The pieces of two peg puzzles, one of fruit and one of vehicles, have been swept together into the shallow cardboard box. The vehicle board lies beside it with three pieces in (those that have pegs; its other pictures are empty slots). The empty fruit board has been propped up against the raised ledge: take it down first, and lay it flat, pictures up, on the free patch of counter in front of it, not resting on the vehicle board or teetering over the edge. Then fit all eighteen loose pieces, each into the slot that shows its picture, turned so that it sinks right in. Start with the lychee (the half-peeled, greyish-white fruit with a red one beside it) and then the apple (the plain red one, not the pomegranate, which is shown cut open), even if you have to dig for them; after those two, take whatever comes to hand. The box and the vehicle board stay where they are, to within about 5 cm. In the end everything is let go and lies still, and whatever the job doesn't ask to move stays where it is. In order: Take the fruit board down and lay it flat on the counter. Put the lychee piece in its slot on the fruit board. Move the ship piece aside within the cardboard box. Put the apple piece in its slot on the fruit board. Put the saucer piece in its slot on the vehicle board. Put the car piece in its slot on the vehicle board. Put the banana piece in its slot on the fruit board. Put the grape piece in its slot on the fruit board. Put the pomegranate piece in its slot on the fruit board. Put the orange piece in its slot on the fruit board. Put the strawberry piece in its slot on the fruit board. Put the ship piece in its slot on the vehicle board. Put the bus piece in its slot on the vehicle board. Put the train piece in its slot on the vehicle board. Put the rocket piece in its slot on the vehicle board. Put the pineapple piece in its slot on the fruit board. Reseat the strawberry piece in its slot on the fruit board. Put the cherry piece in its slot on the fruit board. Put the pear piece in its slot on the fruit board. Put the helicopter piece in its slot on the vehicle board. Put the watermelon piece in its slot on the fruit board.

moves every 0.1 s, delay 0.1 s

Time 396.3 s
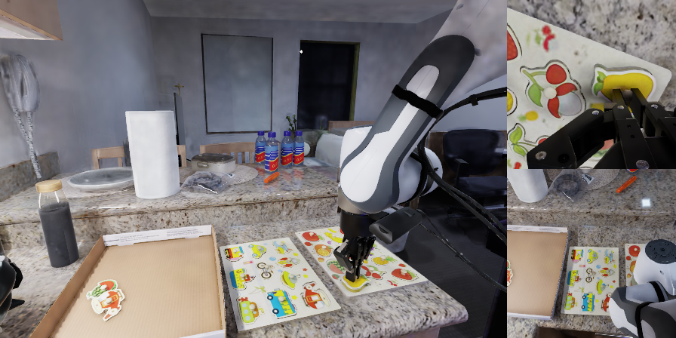C514 R559599375502600500420501441012e591449303

hold
R499501502
R499500502
R499500502
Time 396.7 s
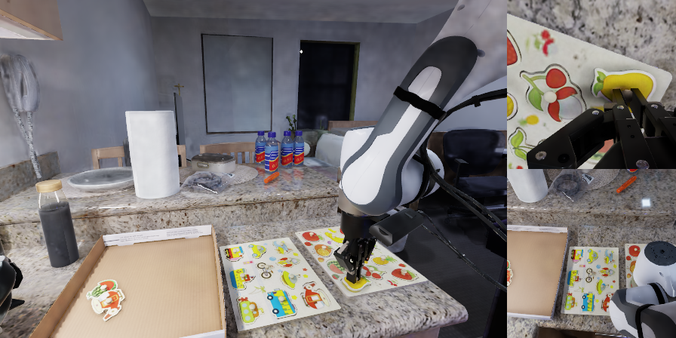C514 R560599375502600501419502442012e591448303

hold
hold
hold
hold
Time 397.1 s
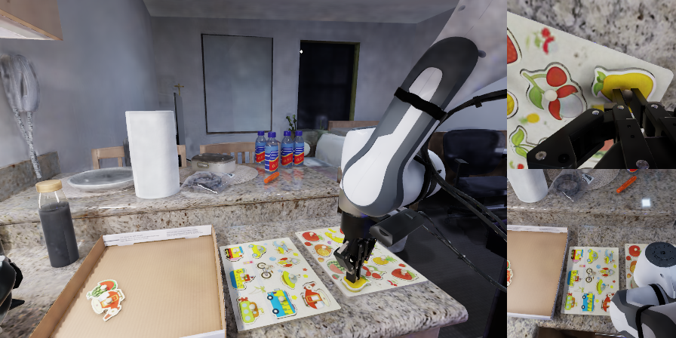C514 R559599376501600502419502442012e591448303

hold
R500503500
R500506500
R500507500
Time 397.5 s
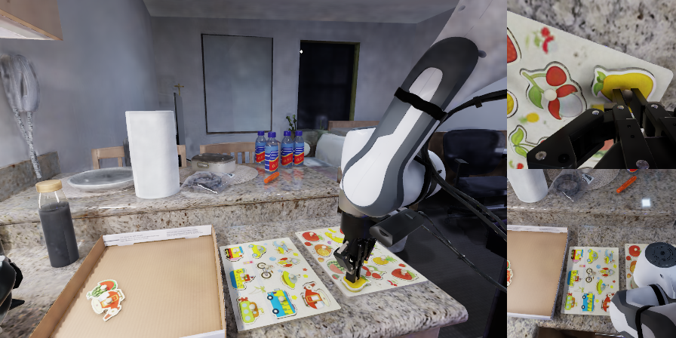C514 R559599376501600502419502442012e591448303

R500507500
R499506500
R499505501
R499505501
